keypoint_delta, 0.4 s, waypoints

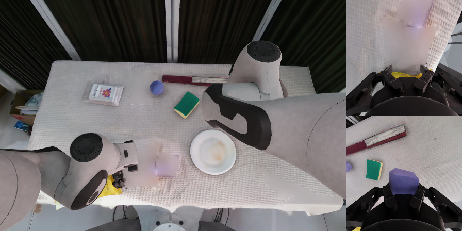R 186 700 286, 0 100 -1, 93 0 -38, 62. L -195 798 108, 0 100 0, 23 0 -97, 85. Camera 831, -1 93 36, 100 1 0

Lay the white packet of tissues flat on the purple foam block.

R481508442538500486464500516 L499439501500500501501500501
